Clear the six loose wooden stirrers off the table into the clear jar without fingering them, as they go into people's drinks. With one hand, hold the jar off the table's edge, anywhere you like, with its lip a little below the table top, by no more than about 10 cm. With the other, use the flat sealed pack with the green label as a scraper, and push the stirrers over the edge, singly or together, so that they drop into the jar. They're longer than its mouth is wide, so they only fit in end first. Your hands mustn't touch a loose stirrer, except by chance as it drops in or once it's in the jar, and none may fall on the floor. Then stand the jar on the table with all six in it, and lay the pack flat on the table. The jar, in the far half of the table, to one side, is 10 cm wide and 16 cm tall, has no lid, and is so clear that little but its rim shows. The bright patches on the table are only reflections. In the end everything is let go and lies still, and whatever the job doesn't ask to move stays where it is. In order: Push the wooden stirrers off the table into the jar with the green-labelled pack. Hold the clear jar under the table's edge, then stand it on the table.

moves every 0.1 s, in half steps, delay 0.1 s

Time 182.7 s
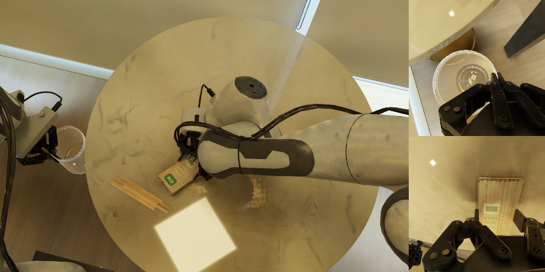C572 R489771315462589474562504422060e582642267 L399785326537589474443500418005e406625290

R496510499
R500508500
R502506500
hold
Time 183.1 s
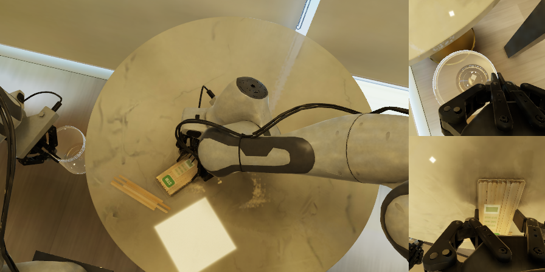C572 R488772315459587473562504421060e583644269 L399785326537589474443500418005e406625290

R504498501
R505498503
R505496503
R505496503
R505496503
R504496501
R502496501
R502496501
R502496501
R505490497500504494490
R508484490502508491490
R514468474501522481490
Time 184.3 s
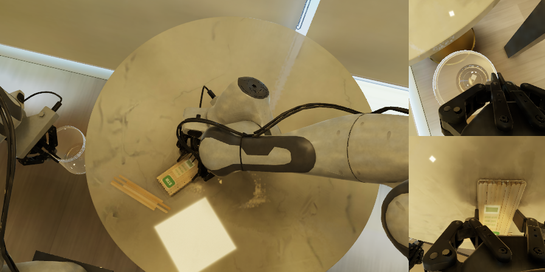C572 R488772315459587473562504421060e583643268 L399785326537589474443500418005e406625290

R520456456501534473490
R524446434504548460490 L500500498
R529440420506558451490 L501500496
R535444411508568442490 L501500489
